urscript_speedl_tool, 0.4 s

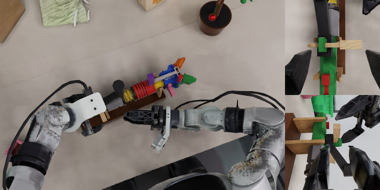R -38 814 195, -100 -3 5, 3 -100 1, 24. L -121 799 198, 43 85 32, 40 14 -90, 71. Camera 940, 0 96 30, 100 0 0

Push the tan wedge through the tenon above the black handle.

speedl(in_tool([0.001, 0.000, 0.000, 0.00, 0.00, 0.00]), a=5) # right
rq_move(178) # right
speedl(in_tool([-0.002, 0.000, 0.001, 0.00, 0.00, 0.00]), a=5) # left
rq_move(25) # left
